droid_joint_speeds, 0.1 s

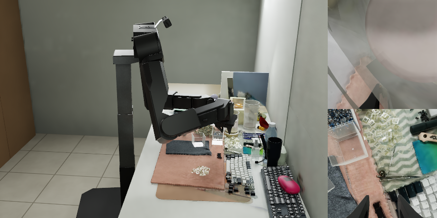R joints -12 33 20 -99 -42 36 76, 482 -190 117, 22 36 -91, 85 -53 0, 32. L joints 6 3 -24 86 0 38 -66, 516 97 25, 44 7 -89, 24 -97 4, 9. Torso joints 50. Base. Camera 65 -1755 810, 7 94 -34, 100 -8 0

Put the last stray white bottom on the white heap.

[0.00, 0.00, 0.00, 0.00, 0.00, 0.00, 0.00, 0.67, -0.01, -0.02, -0.11, 0.39, -0.36, 0.09, -0.56, 0.96, 0.000, 0.000, 0.000, 0.00]
